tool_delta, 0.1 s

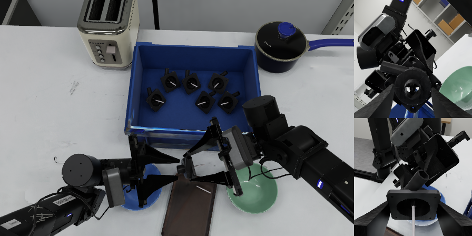R 31 585 174, -93 30 -23, -25 -2 97, 53. L -9 586 168, 99 -12 0, 9 72 -69, 40. Camera 776, 0 90 44, 100 0 0

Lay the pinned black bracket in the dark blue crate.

R499505481498499501460 L499502487498498498501
